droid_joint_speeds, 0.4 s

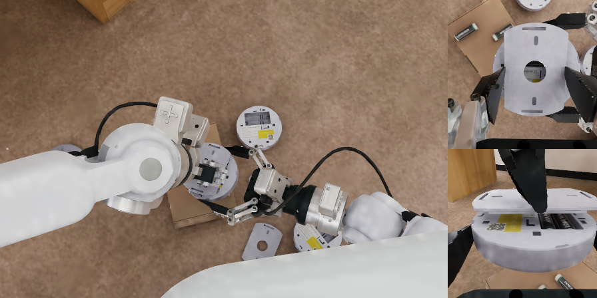R joints -58 54 -18 83 21 25 -20, 364 24 216, 49 85 -17, 87 -50 0, 97. L joints -7 -46 70 -114 -118 30 -49, 364 26 251, 16 -28 -95, -49 -85 17, 60. Camera 102 37 1192, 30 -5 -95, -16 -99 0

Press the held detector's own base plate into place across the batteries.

[0.00, 0.00, 0.00, 0.00, 0.00, 0.00, 0.00, 0.43, -0.10, -0.02, 0.12, 0.00, -0.03, -0.07, 0.04, 0.81]
